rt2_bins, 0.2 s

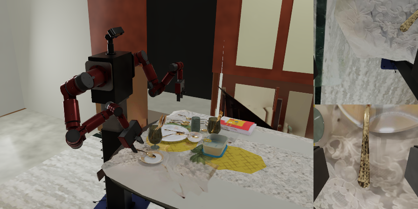R 335 -337 57, 28 33 -90, -16 -91 -38, 64. L 381 434 120, 2 -1 -100, 3 -100 1, 78. Camera 937 -1680 859, -32 88 -34, 94 34 0

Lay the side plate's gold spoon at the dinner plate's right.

0 130 132 120 123 138 125 86 128 128 128 128 128 128 0
